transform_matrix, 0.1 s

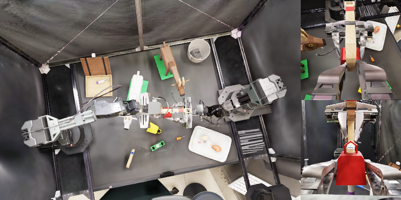R 1 -51 256, 17 96 22, 98 -17 1, 48. L 8 -10 306, -14 -68 -72, -98 20 0, 13. Camera -89 61 1346, 15 -4 -99, -19 -98 1
right matrix: -0.050 0.985 0.166 0.001 -0.216 -0.173 0.961 -0.051 0.975 0.012 0.222 0.256; gripper: 0.048
left matrix: -0.146 -0.980 -0.138 0.008 -0.701 0.201 -0.685 -0.010 0.698 -0.003 -0.716 0.306; gripper: 0.013

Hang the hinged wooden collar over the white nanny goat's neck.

right matrix: -0.050 0.985 0.164 0.001 -0.222 -0.172 0.960 -0.050 0.974 0.012 0.227 0.257; gripper: 0.040
left matrix: -0.149 -0.980 -0.135 0.006 -0.705 0.201 -0.680 -0.015 0.693 -0.007 -0.721 0.305; gripper: 0.000
